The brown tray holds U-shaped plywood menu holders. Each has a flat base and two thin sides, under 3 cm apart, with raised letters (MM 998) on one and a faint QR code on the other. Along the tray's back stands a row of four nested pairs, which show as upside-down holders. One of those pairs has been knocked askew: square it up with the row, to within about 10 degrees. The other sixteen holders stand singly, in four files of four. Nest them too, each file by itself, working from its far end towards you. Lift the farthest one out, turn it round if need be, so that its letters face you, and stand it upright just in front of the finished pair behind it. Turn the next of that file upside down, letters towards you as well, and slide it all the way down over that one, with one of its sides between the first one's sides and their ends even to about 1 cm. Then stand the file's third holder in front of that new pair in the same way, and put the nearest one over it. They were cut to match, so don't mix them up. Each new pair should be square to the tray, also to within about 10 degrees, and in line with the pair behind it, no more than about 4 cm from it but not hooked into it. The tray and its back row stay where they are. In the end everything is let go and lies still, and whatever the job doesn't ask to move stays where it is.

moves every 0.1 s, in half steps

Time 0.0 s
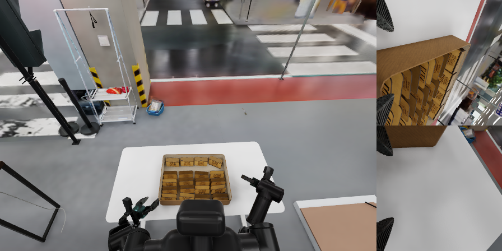C546 R603796402483574565589540477095e574753301 L444791369550536579581450471095e448752246

R490474501499486490460 L502480506500506513460
R481448503497474481460 L506458513499512527460
R475434511498468476460e503488534 L510444518500516531460e426490499
R474434509497466474460 L511446519502516530460e414486504
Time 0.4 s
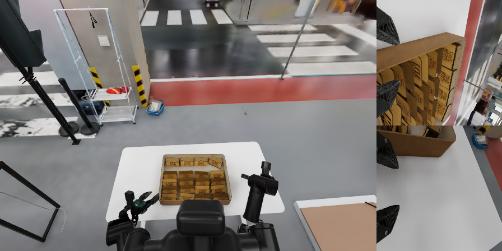C546 R599786402480577560595529493057e575751305 L445783372549545575587464465054e439751247

R475442508498466476460 L513456515500518531460
R478454505496468477464 L514460517499520530465
R475466505496468477475 L512466524500520528478
R471472506498468479488 L511474525502518530490
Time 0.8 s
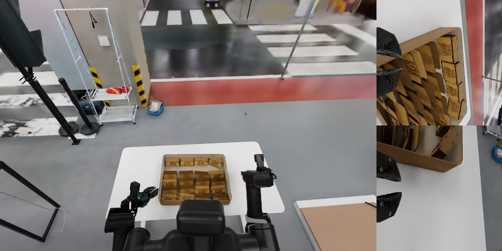C546 R593777404479582554598514516018e584748307 L447777376547557568587483454016e425749253

R461482507498466479500 L513482525500520528500
R451488510498466479500 L516488526499522527500
R442492509497466481500 L515492530499522527500
R442492509499464483500 L516494534499522527500
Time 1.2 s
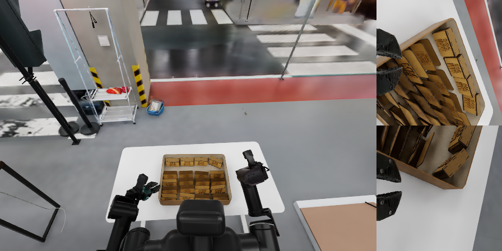C546 R584775405478585548593503537016e588746309 L449775380545565561582497442014e413746263

R442492509499464483500 L518494540499522527500
R440494509499464483500 L519494541498524525500
R445494510500464484500 L519494541498524525500
R448496507500464484500 L518494543498524525500
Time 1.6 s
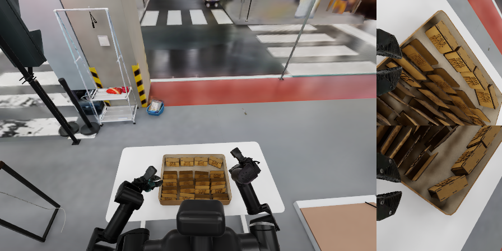C546 R571773407477588541578491562016e590744312 L453774389541575552568512428014e403737283

R455496506498466486500 L518494540497526524500
R458496506498464486500e525476521 L514494538497526524500
R468496506498464486500e535472520 L510494533498526523500
R475496505498464486500 L509494529497526521500
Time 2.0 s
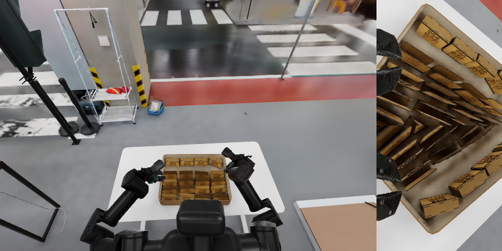C546 R562773408476591533557486581016e594740316 L456773396537583542551519416014e399728298

R478496505500464487500 L507496523497526521500
R483498504501464489500 L507496523497526521500
R487498503499464490500e540468513 L503498519494528521500
R490500503499466490500e545460517 L503496516496528519500
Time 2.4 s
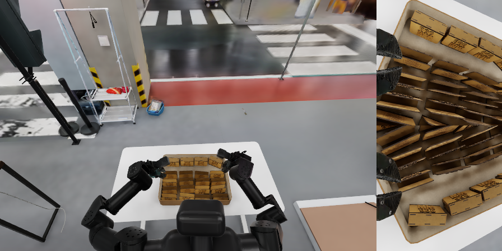C546 R557772409474593527532482593016e598736318 L458773400533589531529522407014e398719309

R503498503501480492500 L499496511499514511500
R497500500500478494500 L499498508496516511500
R490500501499468493500 L502502509494526515500
R491500502499464493500e527464516 L503498516494528515500
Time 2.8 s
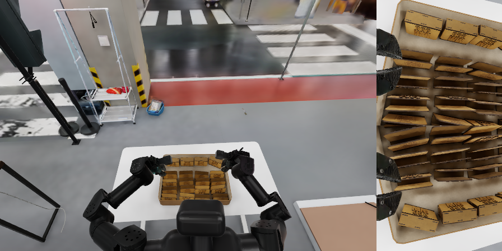C546 R555772409473594521511481598016e602732320 L459772401528593524512521403014e399715315

R491498502499464493500e530460520 L503498513493528516500
R503498503499480493500 L501498510498516510500
R503500503 L500500506
hold
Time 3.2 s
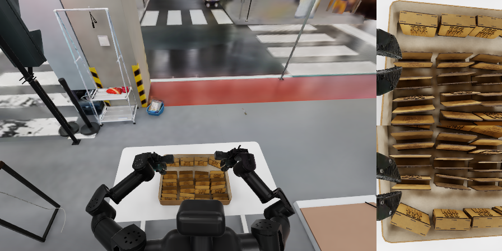C546 R555772409474595518498481598016e605727323 L459772403525595519502520402014e401712319

hold
hold
R498510523499510498534 L523512509494500505500
R495518546498522494534 L548522517489498512500
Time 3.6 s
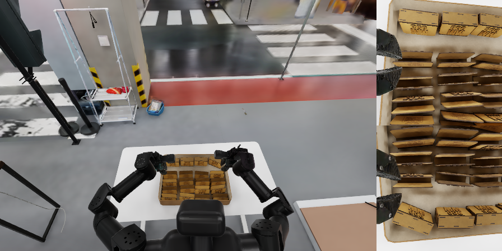C546 R555773412476595518504482598031e603727325 L461774404522596517502517401014e405713322

R487520556498526494526 L565522521490498513500
R482518557496526495511 L562522524490498513500
R487518558496526495500e447474552 L559522523489498515500
R487516558498526494500e444468552 L561522522489498515500
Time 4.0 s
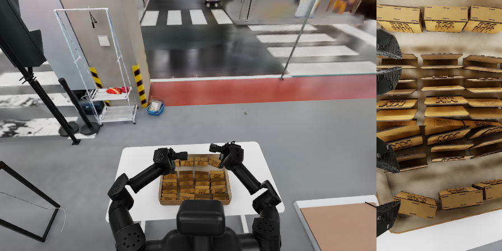C546 R553778424484597519522485596049e592724334 L474779408512599509502509400014e421712334

R490512553496524493500 L554520520490498513500
R486510543496518495500 L544516518493498511500
R488508536497514497500 L534512516495498510500
R497504521500510497500 L518506509497498505500
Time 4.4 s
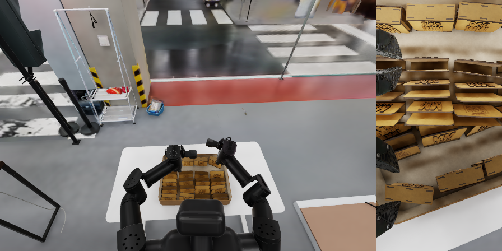C546 R552781431489598518533486593049e582720341 L483782411506600504503504400014e435711340

R496504517500508497500 L514504507497500503500
R497506518499508498500 L515506508495500504500
R493504516499508498500 L521506506497500505500
R494502515499506498500 L517504504
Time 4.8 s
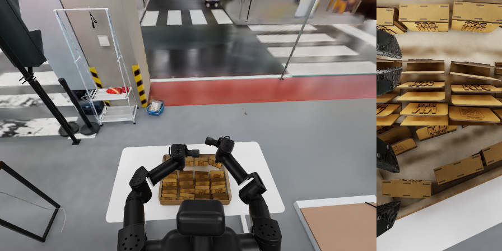C546 R552782435492598518539486591049e576717344 L486784413503600502503502400014e442710342

R493504514500506500500 L512504505497500503500
R495502512500506500500 L512504505497498503500e526482509
R492502509 L514502504498498504500e525482511
R493502511500504500500 L509500508
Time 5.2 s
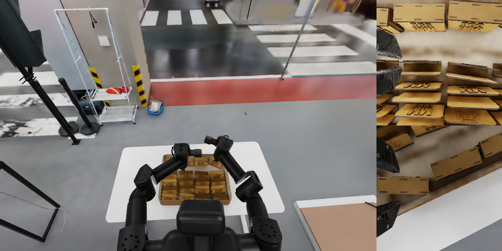C546 R551783437493598518542486590049e572715345 L489785414500600500504500400014e447708344

R495502507e491482511 L508502504
R495500504e498486507
R505496503
hold
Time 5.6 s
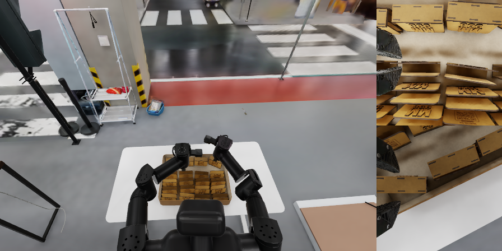C546 R551783438493598518543486589049e571713346 L489785414500600500504500400014e448707344

hold
hold
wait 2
R500522500
R500544500
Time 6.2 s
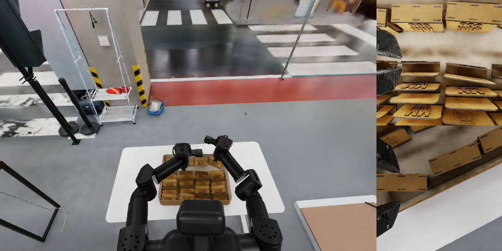C546 R551785439494598519543485589049e571714346 L489785414500600500504500400014e448708344

R496548495 L500516500498502501500
R496538495 L500530500
R495522497498500501478 L500538497
R495510497497500500478 L500540497
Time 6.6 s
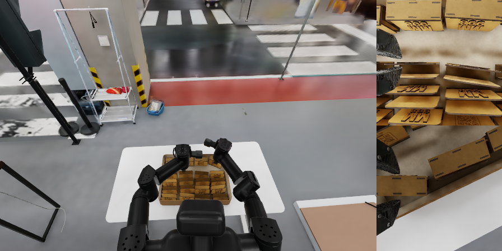C546 R551792438494598518543486589040e569715346 L489790414499600500503500400014e450709344

R494502500500500500483 L500530497
R496498501501500502493 L500520497
R497500497500484500493 L499510498499500498486
R500500494500470500493e541500496 L502506499499500498486
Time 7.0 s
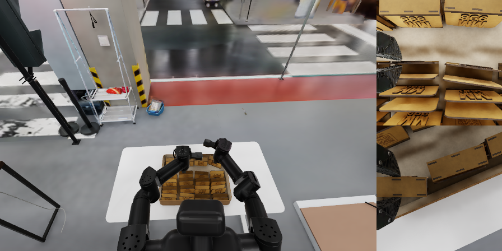C546 R550792438491598518536487592035e570715346 L489794414500600500503500400005e452711343

R502502493500464500490e549498496 L500502500500500500492
R506500495500462497490 L500500500
R502498493500462497490 L500484500
R499498493500464500490 L500468500
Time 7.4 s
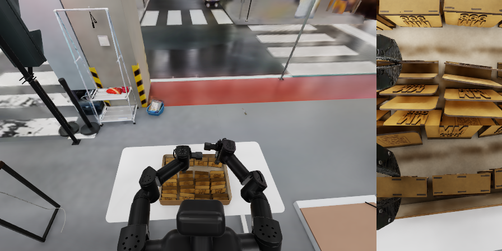C546 R550792437488598515512486598035e578715345 L490793414500600499503499400002e452710343

R500498494500466500490 L498444501
R503498495500470500490 L498430501
R503500495500478500490 L498440504
R503500497500490500490 L498440507506500500498e476464509
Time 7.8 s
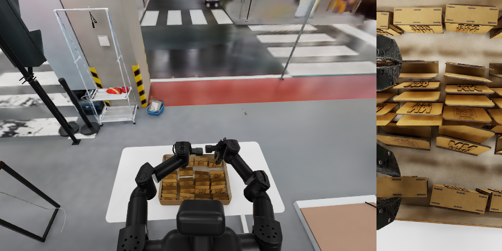C546 R550791436485598513490486598035e581713345 L490780414500600500503500400002e447705345

L498434507510500499498e471460509
R502502512500512500490 L497436515521502500498
R501502526500524500490 L499450517527502501498
R493498519498516501490 L500460516528502502498
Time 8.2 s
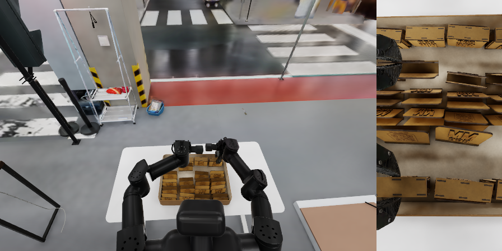C546 R551792438486598513499486599035e577712346 L489769417499599515503515401002e439700345

R492496506 L500462516530502501498
R498498501500500500514 L501478507516546510498
R497500500500500500511 L502494499502588521498
R497498500500500500509 L490498501500598528498
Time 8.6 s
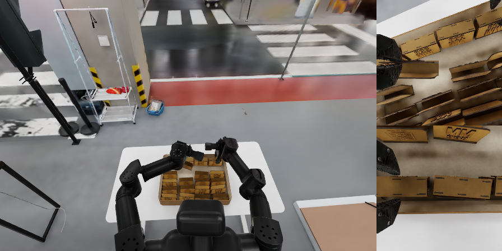C546 R550792439487598513500486599043e576711347 L490765418500597525459523412002e431697344

R497496500 L490498501500598528498
R497476500 L491498505501590526498
R500478500 L487496506500556516498
R501466504 L487496506501560517498
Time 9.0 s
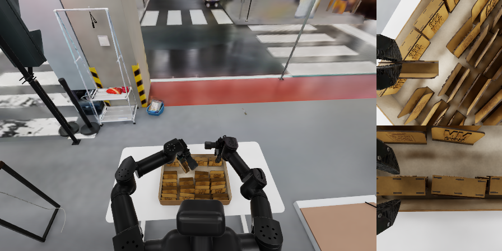C546 R550788438486598513500487599044e577711347 L490765418500597525414513450002e428690344

R503462495 L495498504502588524498
R500458494 L492496506500598528498e550468518
R503478495 L492494506500558518498e537484513
R504484492 L494496505500562518498
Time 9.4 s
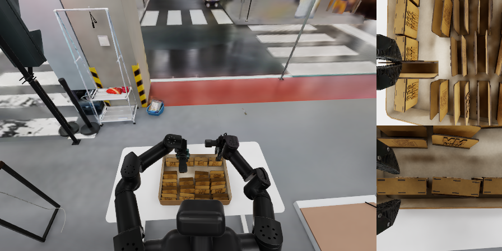C546 R549782437486598513500486599044e581711346 L490766418500597525400499505002e435685346

R504482489 L498496504500578521498
R502484493 L492492506501554517498
R502488493 L492494506501554517498
R504488492 L495498504501566520498
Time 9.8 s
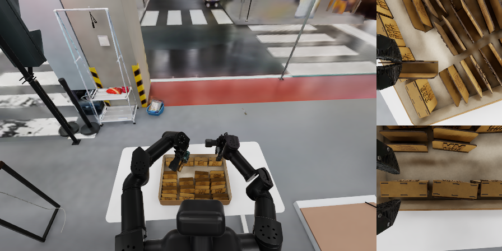C546 R550778435486598513500487599044e584711345 L489766418501597525415487551002e445678348

R505488493 L498492504503560519498
R503490495 L497494503501572520498
R502490493 L496498501501588526498
R502492496 L496496501502566521498
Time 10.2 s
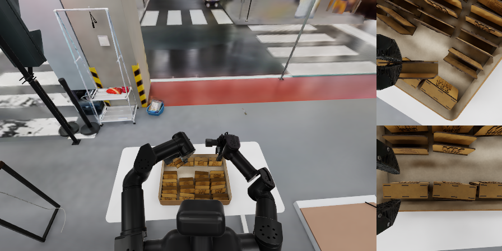C546 R550776434486598513500487599044e586711345 L490765419501597525453478585002e447671347

R503494497 L490498498502572524498
R505494496 L493498501501592526498
R503496497 L487500498500558518498e481478493
L484500500501514507498e489502499
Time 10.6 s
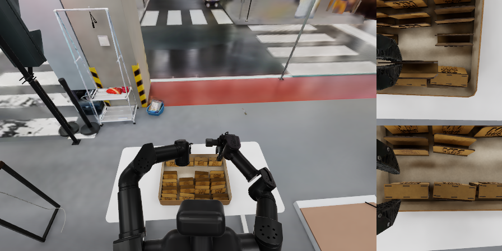C546 R550775434486598513500486599044e587711344 L489765419500597525498475597002e444664346

hold
L504500499
hold
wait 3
L521514500
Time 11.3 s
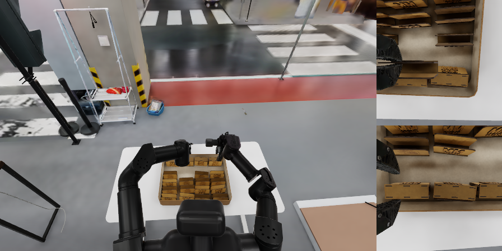C546 R550775434486598513500486599044e587711344 L490765419500597526499474597002e445665346

L544526499496502501498
L550538497494502500498
L539540503497502500498
L520552502e516554507
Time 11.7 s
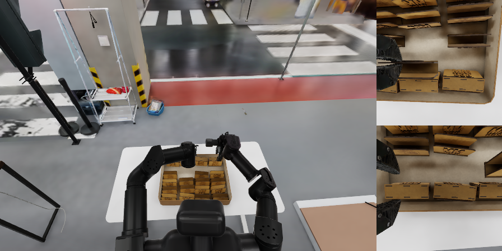C546 R550775434486598513500486599044e587711344 L498773419500597524500476597002e452671348

L507560499e504558507
L502566493
L502562499
L502562499
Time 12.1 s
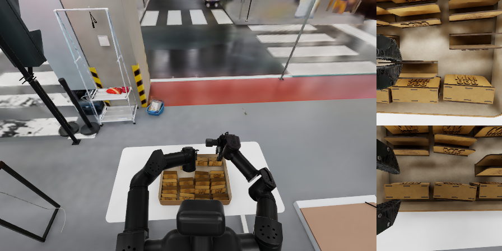C546 R550775434486598513500486599044e587711344 L499785419500597523500477597002e454681349

L499564498
L499548498e503546497
L499532498e497538497
L503514497499498498514
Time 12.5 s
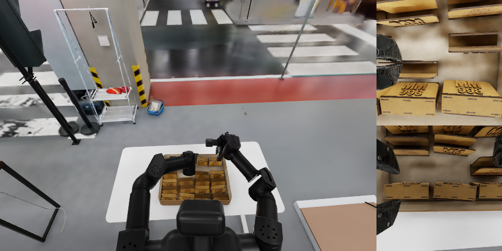C546 R550775434486598513500486599044e587711344 L499794419500597523500477597003e454689348

L502502499499500498510
L500498500500500500507
hold
hold
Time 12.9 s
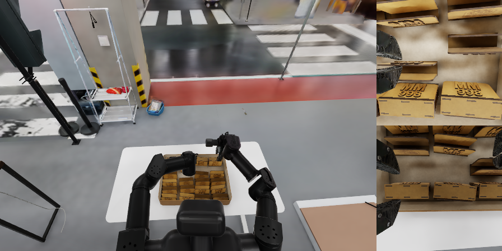C546 R550775434486598513500486599044e587711344 L498794418500597523500477597011e454690348

L501496502
L502482512e497506500
L501470520e500502500
R474502485498498504470 L500454513
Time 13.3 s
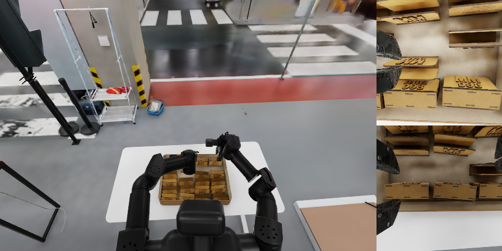C546 R550775434486598513500486599044e587711344 L499791420500597523501477597011e454690348

R449504470498498507470 L497440505
R444506468498498507477 L478440495502494490538
R450506472497496505491e497504500 L455452483504488483538
R454504476497496505500e496500501 L441460479503484482528
